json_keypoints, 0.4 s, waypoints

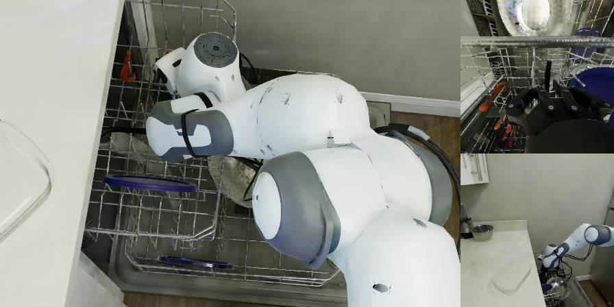R 624 262 -324, 1 21 -98, -100 8 0, 32. Camera 146 202 852, 34 -4 -94, -1 -100 4
{"arm": {"points": [622.9, 237.1, -206.2, 650.5, 260.1, -323.6, 598.4, 264.2, -323.5]}}

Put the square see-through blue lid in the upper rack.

{"arm": {"points": [606.4, 183.4, -55.2, 633.0, 208.4, -172.5, 581.3, 212.3, -171.9]}}
